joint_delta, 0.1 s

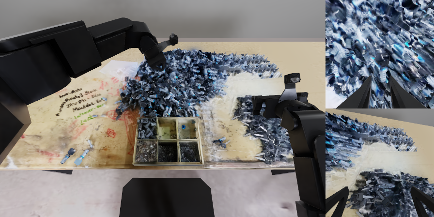R joints 8 19 -11 -110 -12 5 49, 511 -352 140, 82 -12 -56, -2 -98 18, 99. L joints 66 -14 -80 49 60 -34 -53, 684 36 118, 14 -33 -93, -94 -35 -2, 28. Torso joints 18. Base. Camera 217 23 567, 50 1 -87, 1 -100 0

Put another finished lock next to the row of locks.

L498502498492497497506501 B500500500
